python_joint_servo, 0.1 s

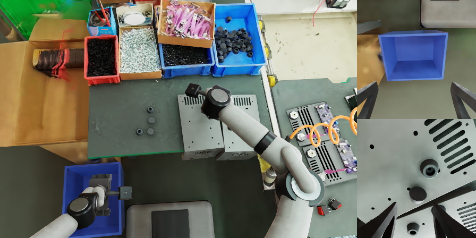R joints -83 33 -69 -85 17 72 -70, 539 -158 63, -1 -1 -100, 86 -50 0, 42. L joints -72 92 -98 -141 -3 38 -49, 274 242 -63, -1 -2 -100, -100 1 1, 89. Torso joints 400. Base. Camera 228 24 907, 32 -6 -94, -5 -100 5
right.servo_j([-1.445, 0.582, -1.208, -1.486, 0.293, 1.249, -1.219])
right.gripper.move(0.042)
left.servo_j([-1.263, 1.598, -1.711, -2.457, -0.055, 0.657, -0.851])
left.gripper.move(0.089)
torso.move(0.400)
base.move(0.000, 0.000, 0.000)

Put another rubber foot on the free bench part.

right.servo_j([-1.442, 0.583, -1.204, -1.489, 0.294, 1.250, -1.208])
right.gripper.move(0.043)
base.move(0.000, 0.000, 0.001)
